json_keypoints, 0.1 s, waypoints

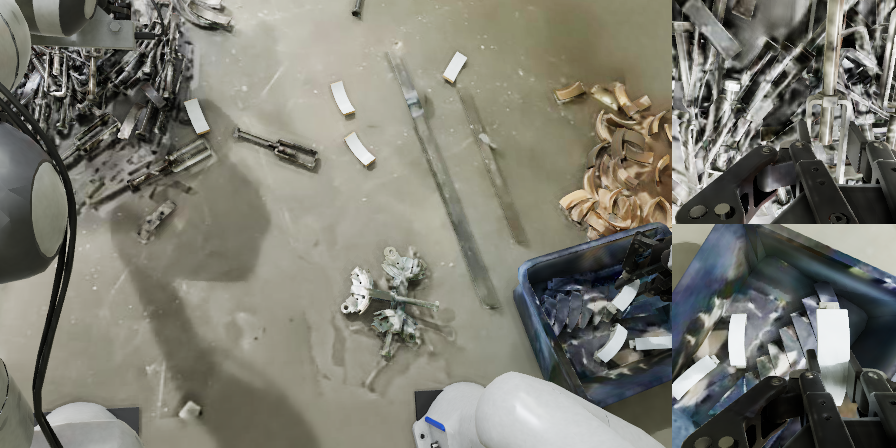R 204 -515 182, -27 21 -94, 66 75 -2, 21. L 633 296 70, 0 -1 -100, -2 100 -1, 30. Camera 111 122 1046, 21 -20 -96, -5 -98 20
{"right": {"points": [236.3, -540.3, 295.2, 190.7, -530.4, 182.7, 218.1, -499.5, 181.9]}, "left": {"points": [632.6, 296.7, 189.7, 632.5, 321.2, 69.6, 633.3, 270.7, 69.9]}}

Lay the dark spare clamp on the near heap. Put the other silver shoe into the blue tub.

{"right": {"points": [163.1, -557.0, 285.8, 127.0, -539.3, 172.3, 140.1, -524.1, 172.3]}, "left": {"points": [642.7, 301.3, 180.5, 642.6, 310.8, 60.5, 642.4, 290.4, 60.6]}}
